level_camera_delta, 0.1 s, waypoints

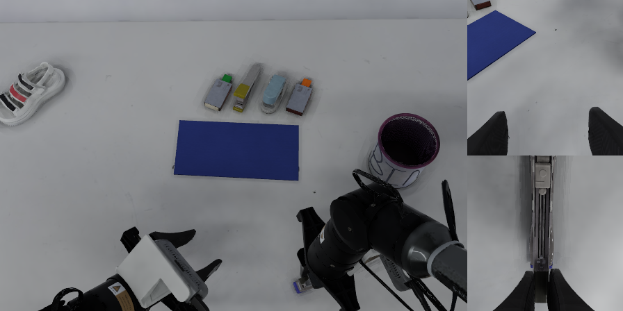R 109 816 212, -17 98 -6, 35 1 -93, 7. L -47 780 233, 68 46 57, 65 0 -76, 48. Camera 868, 0 90 44, 100 0 0

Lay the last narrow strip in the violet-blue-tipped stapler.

R508511503499501500495 L500501501499500500501
